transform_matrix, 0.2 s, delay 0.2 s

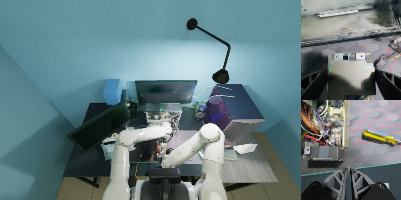R 260 -69 70, 37 -7 -93, -18 -98 0, 5. L 491 -66 52, 34 -6 -94, -18 -98 0, 68. Camera -50 56 1165, 65 -1 -76, -3 -100 -1
right matrix: 0.912 -0.178 0.371 0.260 -0.164 -0.984 -0.069 -0.069 0.377 0.002 -0.926 0.070; gripper: 0.005
left matrix: 0.924 -0.182 0.336 0.491 -0.171 -0.983 -0.062 -0.066 0.341 0.000 -0.940 0.052; gripper: 0.068

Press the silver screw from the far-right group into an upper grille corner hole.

right matrix: 0.904 -0.182 0.386 0.262 -0.167 -0.983 -0.072 -0.061 0.392 0.001 -0.920 0.066; gripper: 0.000
left matrix: 0.925 -0.182 0.335 0.491 -0.171 -0.983 -0.062 -0.066 0.340 0.000 -0.940 0.052; gripper: 0.027
